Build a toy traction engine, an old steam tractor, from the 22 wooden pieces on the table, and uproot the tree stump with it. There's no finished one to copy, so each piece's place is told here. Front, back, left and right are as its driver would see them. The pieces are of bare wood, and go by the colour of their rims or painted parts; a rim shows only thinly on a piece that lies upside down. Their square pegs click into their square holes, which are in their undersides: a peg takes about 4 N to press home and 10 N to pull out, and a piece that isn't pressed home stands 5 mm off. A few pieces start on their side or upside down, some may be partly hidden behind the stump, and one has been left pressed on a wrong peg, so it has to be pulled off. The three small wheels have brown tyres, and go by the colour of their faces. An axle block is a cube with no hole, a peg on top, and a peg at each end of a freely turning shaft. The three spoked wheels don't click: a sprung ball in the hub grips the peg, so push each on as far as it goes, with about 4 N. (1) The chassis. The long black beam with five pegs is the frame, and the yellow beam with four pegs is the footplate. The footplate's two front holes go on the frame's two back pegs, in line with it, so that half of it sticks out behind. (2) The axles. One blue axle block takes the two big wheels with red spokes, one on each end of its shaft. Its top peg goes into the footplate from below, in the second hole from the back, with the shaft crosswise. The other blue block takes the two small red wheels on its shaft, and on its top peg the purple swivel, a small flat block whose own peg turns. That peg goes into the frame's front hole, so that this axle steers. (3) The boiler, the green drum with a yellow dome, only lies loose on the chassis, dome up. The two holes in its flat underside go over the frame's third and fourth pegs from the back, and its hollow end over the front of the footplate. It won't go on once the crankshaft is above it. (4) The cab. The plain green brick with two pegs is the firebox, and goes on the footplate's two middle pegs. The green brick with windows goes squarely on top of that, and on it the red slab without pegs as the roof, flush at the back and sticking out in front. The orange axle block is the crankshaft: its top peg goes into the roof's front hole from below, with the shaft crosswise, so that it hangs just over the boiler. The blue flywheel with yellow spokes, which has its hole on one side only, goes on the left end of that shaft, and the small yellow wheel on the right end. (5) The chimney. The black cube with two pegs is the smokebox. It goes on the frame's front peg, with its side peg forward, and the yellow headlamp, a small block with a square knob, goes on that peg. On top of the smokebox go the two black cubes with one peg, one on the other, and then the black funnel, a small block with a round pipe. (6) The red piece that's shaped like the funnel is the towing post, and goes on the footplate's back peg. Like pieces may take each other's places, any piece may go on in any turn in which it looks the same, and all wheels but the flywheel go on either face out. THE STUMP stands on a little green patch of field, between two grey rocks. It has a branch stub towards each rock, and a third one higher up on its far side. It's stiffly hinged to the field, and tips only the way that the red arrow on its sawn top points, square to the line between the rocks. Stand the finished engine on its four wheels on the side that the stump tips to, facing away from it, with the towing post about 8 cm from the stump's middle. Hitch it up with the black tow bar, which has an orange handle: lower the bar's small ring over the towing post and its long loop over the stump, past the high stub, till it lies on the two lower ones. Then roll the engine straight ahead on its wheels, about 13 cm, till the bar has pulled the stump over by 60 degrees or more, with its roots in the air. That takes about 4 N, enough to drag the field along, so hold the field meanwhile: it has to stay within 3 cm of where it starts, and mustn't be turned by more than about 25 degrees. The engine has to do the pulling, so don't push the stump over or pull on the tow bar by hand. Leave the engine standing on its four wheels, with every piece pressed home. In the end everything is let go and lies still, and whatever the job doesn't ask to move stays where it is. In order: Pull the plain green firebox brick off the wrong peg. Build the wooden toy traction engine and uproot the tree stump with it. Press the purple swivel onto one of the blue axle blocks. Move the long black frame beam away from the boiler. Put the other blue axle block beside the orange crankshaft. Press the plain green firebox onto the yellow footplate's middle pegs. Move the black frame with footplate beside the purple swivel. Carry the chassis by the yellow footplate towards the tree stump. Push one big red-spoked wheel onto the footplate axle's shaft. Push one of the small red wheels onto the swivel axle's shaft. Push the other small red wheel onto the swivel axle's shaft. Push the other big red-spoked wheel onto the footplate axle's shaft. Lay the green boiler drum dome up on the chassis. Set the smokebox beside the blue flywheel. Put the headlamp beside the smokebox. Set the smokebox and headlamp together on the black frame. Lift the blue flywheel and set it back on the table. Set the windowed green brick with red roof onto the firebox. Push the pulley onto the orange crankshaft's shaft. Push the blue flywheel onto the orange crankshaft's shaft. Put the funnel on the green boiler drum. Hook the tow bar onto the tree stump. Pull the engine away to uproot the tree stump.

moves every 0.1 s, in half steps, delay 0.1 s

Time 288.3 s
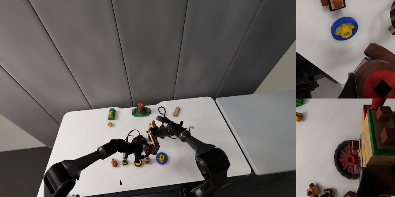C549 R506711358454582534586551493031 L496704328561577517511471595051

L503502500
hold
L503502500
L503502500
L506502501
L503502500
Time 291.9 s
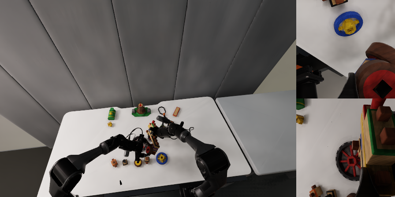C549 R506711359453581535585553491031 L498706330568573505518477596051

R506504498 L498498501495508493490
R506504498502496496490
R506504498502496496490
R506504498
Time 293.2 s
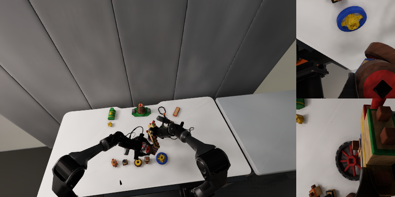C549 R506711359453581535585552491031 L498706330571570499522479595051

L498500501500498500517
L498500501500498500514
hold
hold
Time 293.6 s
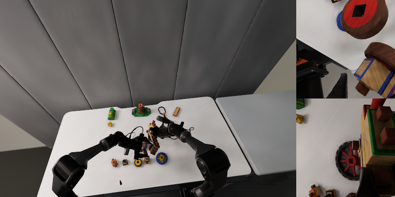C549 R506711359453581535585552491031 L498706330571570499522479595067

hold
hold
hold
hold
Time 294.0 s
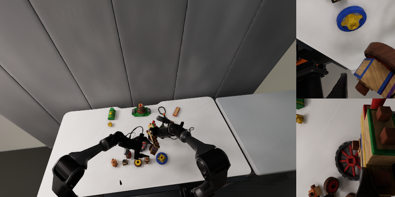C549 R506711359453581535585552492031 L498706330571570499522479595067

hold
hold
hold
hold
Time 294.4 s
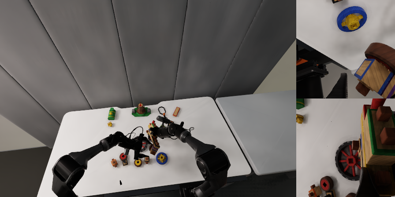C549 R506711359453581535585552492031 L498707330571570499522479595067

hold
L500498500500500500460
L500498500500500500460
L500498500502500499460
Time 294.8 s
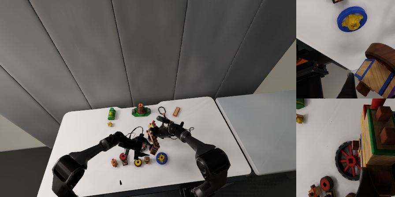C549 R506711359453581535585552492031 L498707330571570499522480595043

L500500500503502500466
L500500500503502500479
hold
hold
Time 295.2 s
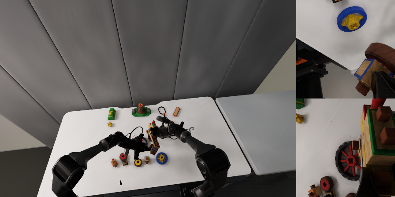C549 R506711359453581535585552492031 L498706330571570499521480596000

hold
hold
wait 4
L487488499
L474476499498500501500
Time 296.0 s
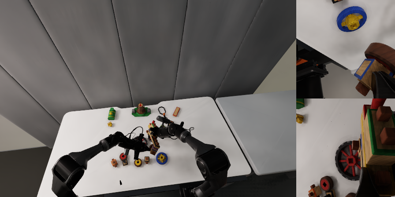C549 R506711359453581535585552492031 L498706330571570499522479595000

L445470509498496501500
L423468516497494502500
L391478536493480505500
L367488555493470505500
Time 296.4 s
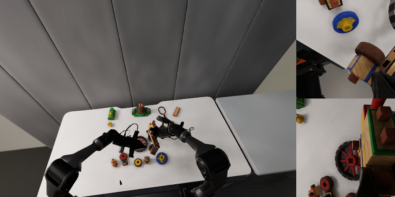C549 R506711359453581535585552492031 L489701333571570503519476595000

L351496567492456506500
L349498571492448506500
L347496572493442505500
L349494571493438505500
